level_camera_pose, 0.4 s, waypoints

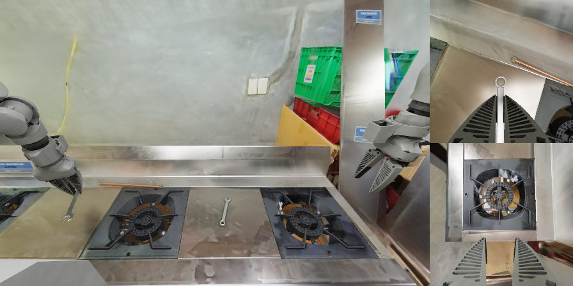R 495 396 426, -14 99 0, 0 0 100, 59. L -516 479 468, -7 98 20, 94 0 34, 13. Base. Camera 553, 0 50 86, 100 0 0
R624599357486599500500500600059 L371620367493598520594500534013 B500500500

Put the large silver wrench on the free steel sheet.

R624599357486599500501500600060 L362624366493598519593500538000
